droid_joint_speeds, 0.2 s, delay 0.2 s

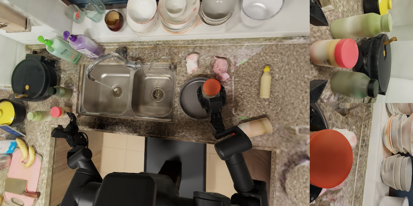R joints 16 -34 -3 -136 -46 48 -20, 469 -240 121, 84 15 -51, 18 -98 1, 85. L joints 32 2 45 -122 34 24 22, 233 662 93, 52 78 -34, 84 -55 0, 99. Camera 319 -170 1019, 5 24 -97, 7 -97 -23

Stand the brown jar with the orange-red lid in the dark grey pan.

[0.00, 0.00, 0.00, 0.00, -0.01, 0.01, 0.00, 0.60, 0.00, 0.00, 0.00, 0.00, 0.00, 0.00, 0.00, 0.09]
